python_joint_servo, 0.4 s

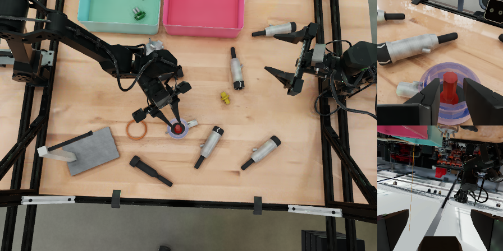R joints 13 0 1 -1 26 -7, 27 -224 190, 24 97 -1, -96 23 -14, 80. L joints -2 112 52 18 43 33, -138 27 59, -71 -52 -49, -59 81 -1, 19. Camera -309 -16 884, 20 0 -98, 4 -100 0
right.servo_j([0.231, 0.002, 0.019, -0.011, 0.451, -0.123])
right.gripper.move(0.080)
left.servo_j([-0.028, 1.959, 0.908, 0.317, 0.747, 0.570])
left.gripper.move(0.019)

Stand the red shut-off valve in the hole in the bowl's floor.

left.servo_j([0.046, 1.781, 0.920, 0.071, 0.805, 0.648])
left.gripper.move(0.072)
